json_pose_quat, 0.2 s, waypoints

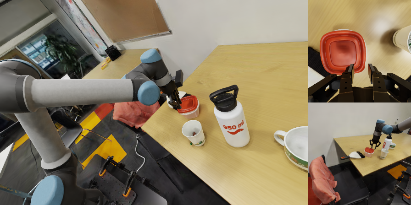R 586 -200 139, 0 0 -100, -93 -38 0, 28. Camera 184 -628 628, 46 69 -56, 48 -73 -50
{"arm": {"position": [0.586, -0.200, 0.139], "rotation": [0.000, 0.830, -0.557, -0.001], "gripper": 0.028}}

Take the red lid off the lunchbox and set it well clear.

{"arm": {"position": [0.587, -0.216, 0.121], "rotation": [0.000, 0.835, -0.550, -0.002], "gripper": 0.024}}
